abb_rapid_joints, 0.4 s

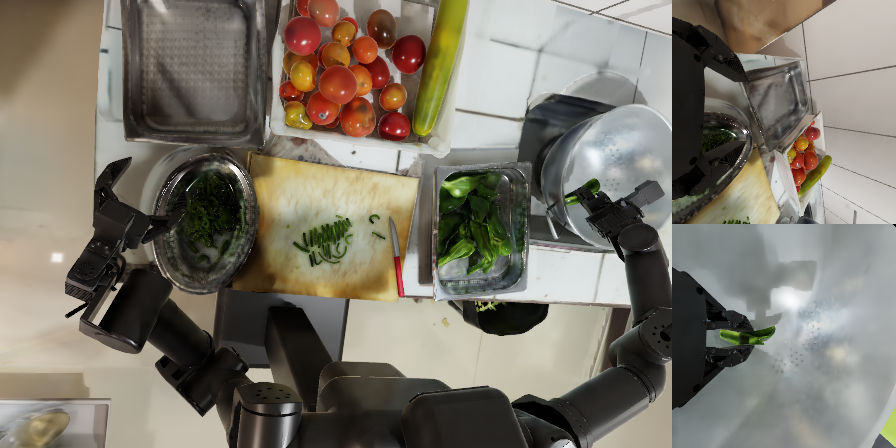R joints 97 -116 -58 -51 -138 26 -25, 455 -685 110, 24 -35 -90, -71 -70 9, 25. L joints 4 8 48 -129 -30 47 -91, 370 443 272, 75 -32 -59, -38 -92 2, 103. Camera 385 339 1195, -8 -26 -96, 14 -96 25
T_ROB_R: MoveAbsJ [96.7,-115.9,-58.4,-50.7,-138.2,25.8,-24.5], vmax, fine, tool0;
T_ROB_R: g_MoveTo 25.5;
T_ROB_L: MoveAbsJ [4.4,7.7,47.7,-128.9,-30.3,46.8,-91.4], vmax, fine, tool0;
T_ROB_L: g_MoveTo 103.0;

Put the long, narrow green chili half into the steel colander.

T_ROB_R: MoveAbsJ [99.7,-119.0,-58.1,-45.7,-139.2,25.8,-22.0], vmax, fine, tool0;
T_ROB_R: g_MoveTo 19.6;
